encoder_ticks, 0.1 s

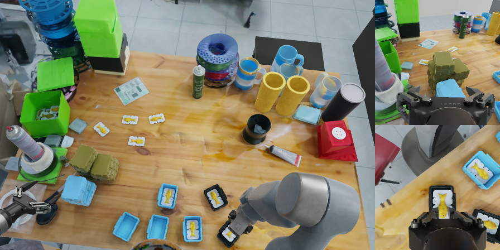R joints -93 -78 28 133 29 13 -12, 249 -221 77, -8 7 -99, 61 80 1, 21. L joints 131 -52 -110 -122 -52 35 52, 292 454 223, 75 -31 -59, -37 -93 2, 103. Camera 42 -43 1233, 48 3 -88, 10 -99 2
988,1157,2363,3561,2380,2197,1916,21,3539,1454,796,662,1461,2443,2637,103

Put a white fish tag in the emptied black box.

958,1159,2365,3558,2369,2178,1931,0,3539,1454,796,662,1461,2443,2637,103
